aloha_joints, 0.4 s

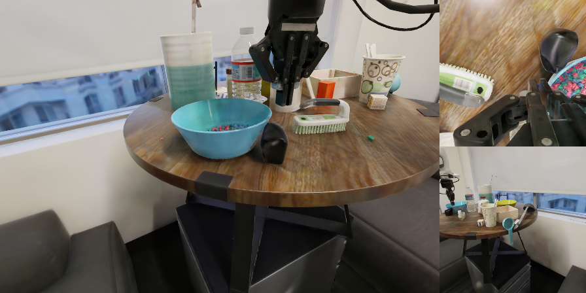R joints 3 -16 21 -132 6 120 34, 433 205 89, 2 3 -100, 22 97 3, 5. Camera 197 490 193, 74 -48 -47, -57 -82 -6
[0.056, -0.271, 0.360, -2.304, 0.113, 2.092, 0.596, 0.06]

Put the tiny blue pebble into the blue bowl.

[0.075, -0.039, 0.431, -2.055, 0.003, 2.032, 0.710, 0.00]
